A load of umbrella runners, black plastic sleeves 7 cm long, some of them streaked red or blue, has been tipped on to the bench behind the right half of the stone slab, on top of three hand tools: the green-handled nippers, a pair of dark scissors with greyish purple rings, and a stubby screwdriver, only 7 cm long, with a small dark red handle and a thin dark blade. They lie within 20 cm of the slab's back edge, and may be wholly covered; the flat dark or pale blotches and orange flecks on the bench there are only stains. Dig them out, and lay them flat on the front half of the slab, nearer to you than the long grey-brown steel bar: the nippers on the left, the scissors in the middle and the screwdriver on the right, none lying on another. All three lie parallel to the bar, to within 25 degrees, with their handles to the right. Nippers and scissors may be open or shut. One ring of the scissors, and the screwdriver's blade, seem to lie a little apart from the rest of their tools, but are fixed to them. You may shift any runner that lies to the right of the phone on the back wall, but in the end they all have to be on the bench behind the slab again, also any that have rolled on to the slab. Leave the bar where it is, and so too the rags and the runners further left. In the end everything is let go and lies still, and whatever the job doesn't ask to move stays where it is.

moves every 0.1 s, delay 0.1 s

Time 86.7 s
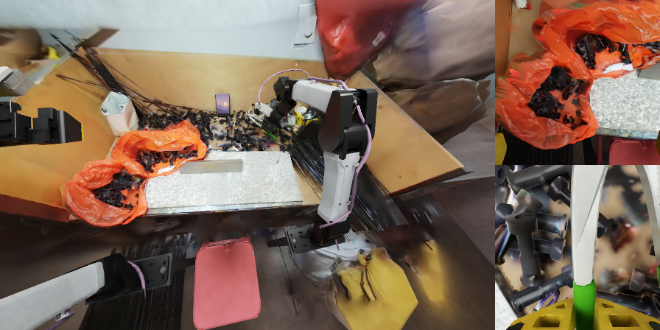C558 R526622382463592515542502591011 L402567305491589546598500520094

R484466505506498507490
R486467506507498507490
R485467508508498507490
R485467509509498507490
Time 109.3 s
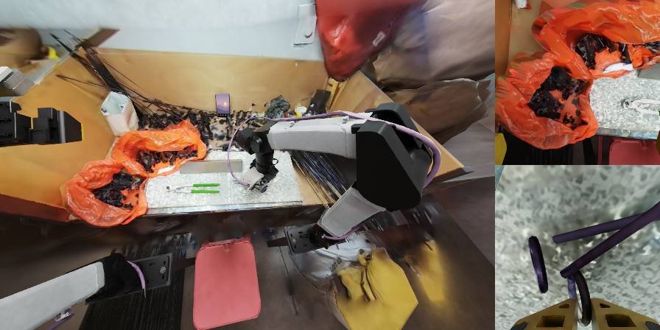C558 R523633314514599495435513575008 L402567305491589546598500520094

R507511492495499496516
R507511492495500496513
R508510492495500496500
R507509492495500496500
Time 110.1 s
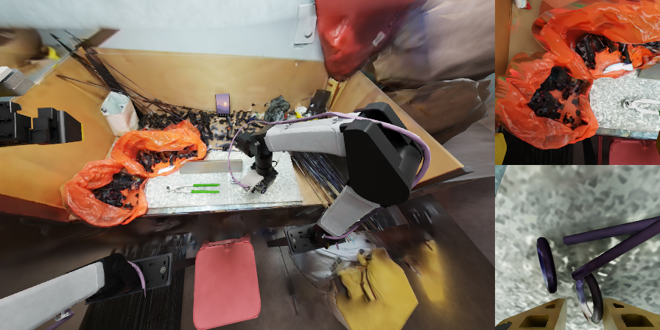C558 R524636313517598492435518574022 L402567305491589546598500520094

hold
hold
R499488500
R496476501
R500462515500501501500
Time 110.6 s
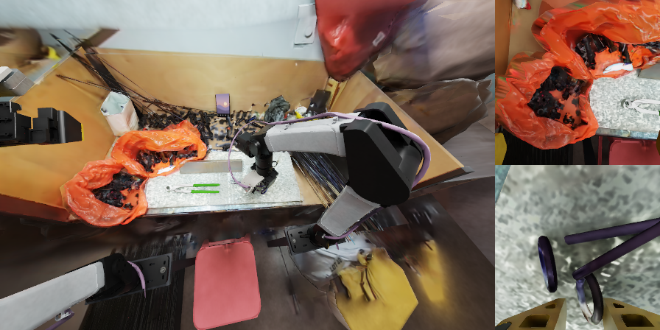C558 R525635312519598491435520574022 L402567305491589546598500520094

R503451530502501504500
R513462550503502506507
R523477564502502506507
R526491571502501506500
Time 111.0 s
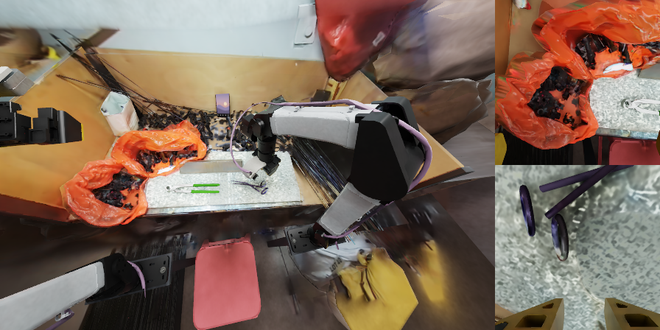C558 R527623326513599494438513577029 L402567305491589546598500520094

R524500574501499506500
R521503574501498507500
R519501576502498509500
R517499569502498509500
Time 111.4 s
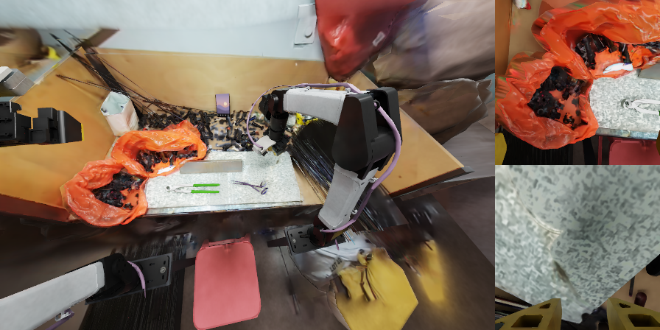C558 R536625351508600495440509580029 L402567305491589546598500520094

R515500561501498508500
R511500542500498506500
R506500528499498505500
R502499512498498504500
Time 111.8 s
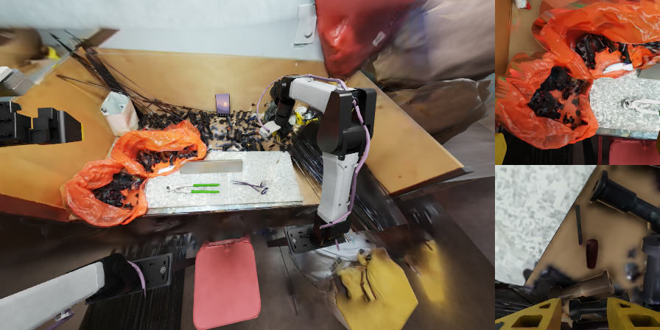C558 R542626369502600498440503580029 L402567305491589546598500520094

R499498505499499503500
R499498502
R499498502
R499498502
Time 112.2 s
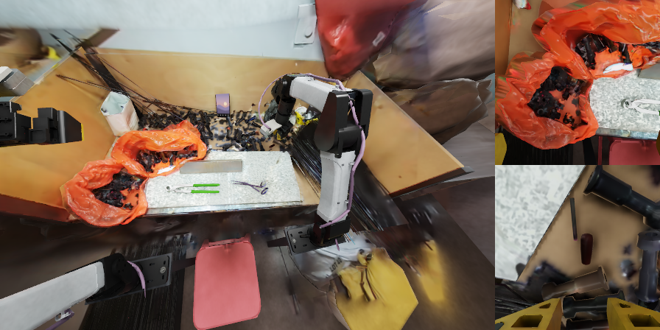C558 R542625369501600497439504579029 L402567305491589546598500520094

R499498503
R500498503
R500499503
R501500502
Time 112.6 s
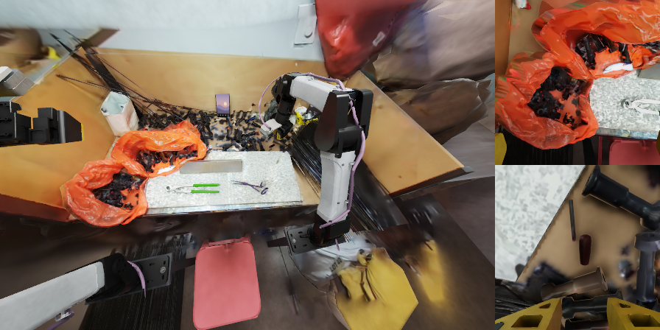C558 R541625370500600497439502579029 L402567305491589546598500520094

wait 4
R499509500501501498500
R498518499503501496500
R497528498504501495500
R498532498505502493500
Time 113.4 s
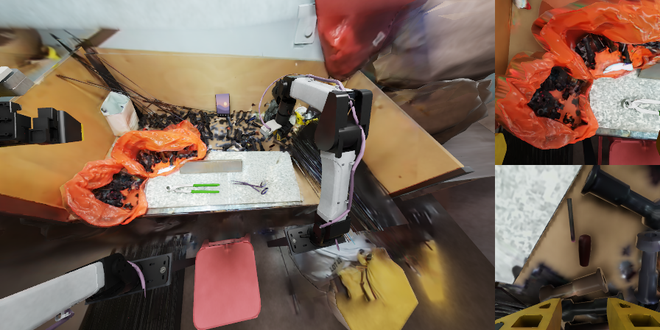C558 R542630369501600496439504579029 L402567305491589546598500520094

R496519503507502495500
R495514507508502497500
R497513508507502498500
R498510505505502498500
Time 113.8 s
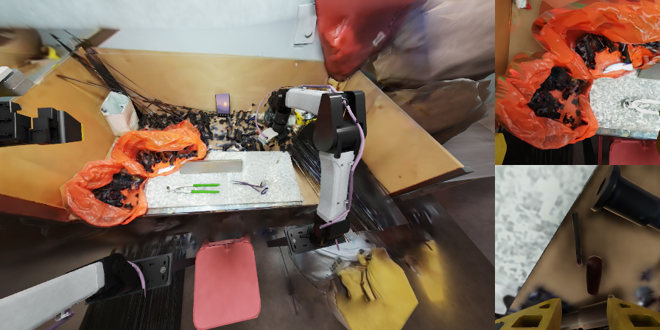C558 R542637368504600498440504580029 L402567305491589546598500520094

R499510504504501498500
R499512503503501498500
R499515500
R499513499
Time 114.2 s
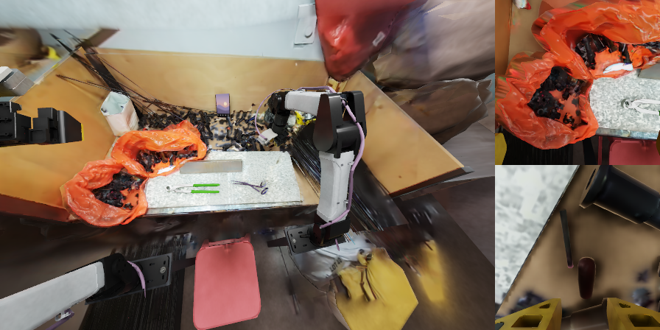C558 R542639370504600501440502580029 L402567305491589546598500520094

R500513499
R500512499
R500514499
R500515498
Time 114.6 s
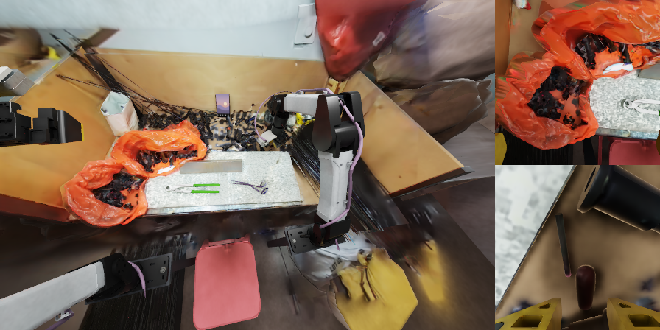C558 R542641370504600501440502580029 L402567305491589546598500520094

R500512499
R500509498
R500505499
R500504498
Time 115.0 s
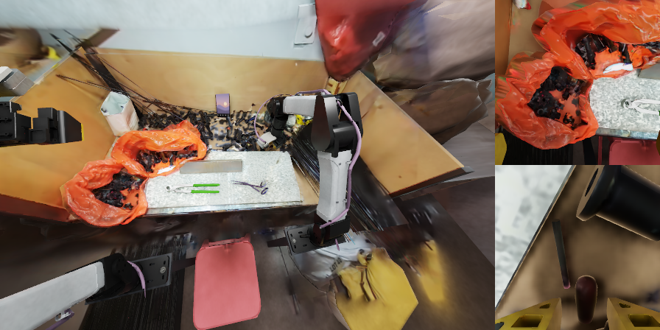C558 R542643370504600501440502580029 L402567305491589546598500520094

R500504498
R501504498
R500504498
R499502499
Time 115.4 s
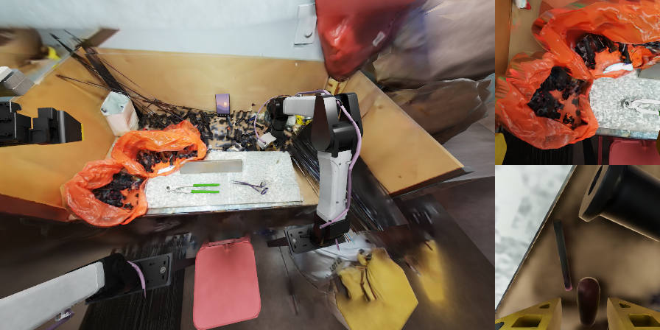C558 R542644369505600501440502580029 L402567305491589546598500520094

hold
hold
hold
hold
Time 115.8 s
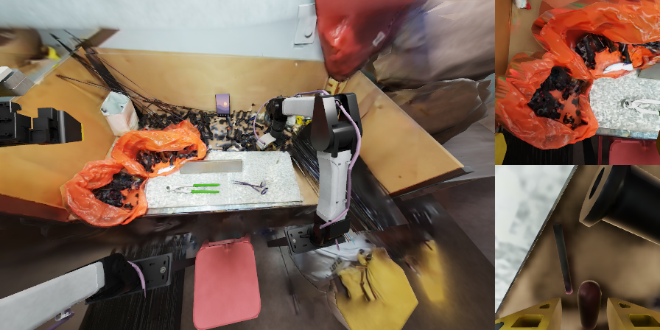C558 R542644370506600502441502581029 L402567305491589546598500520094

hold
R500500499500500500471
R500500499500500500471
R500500498499500500489
R501500498499500500489
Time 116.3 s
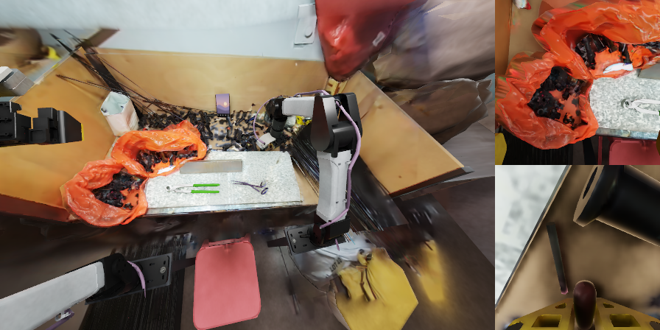C558 R542644370506600503441502581012 L402567305491589546598500520094

R501500498499500500489
R501491498
R502483498
R502474496
R502466495499502500490
R503460490499504500490
R503455485500506500490
